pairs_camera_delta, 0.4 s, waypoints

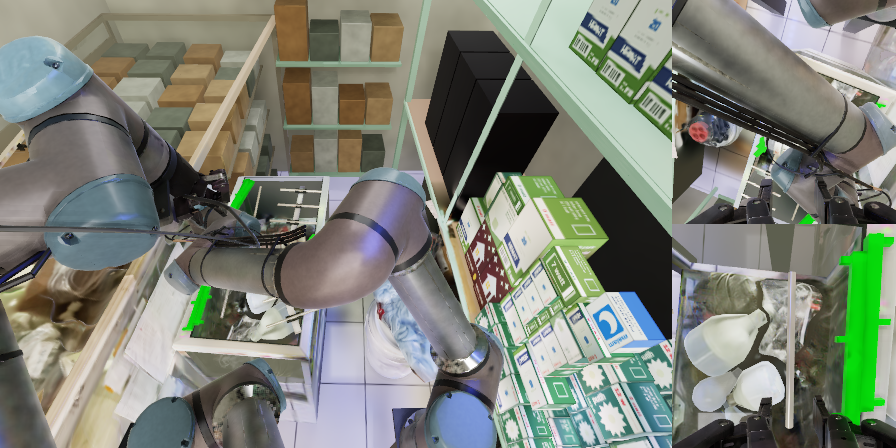R -328 144 998, -1 66 75, -100 1 -2, 36. L -214 -19 561, 12 32 94, -94 34 0, 36. Camera 894, 1 -66 -75

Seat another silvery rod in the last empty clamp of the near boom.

R: position x=+1 y=+19 z=+23 grip=-10 | L: position x=+0 y=+0 z=+0 grip=-1
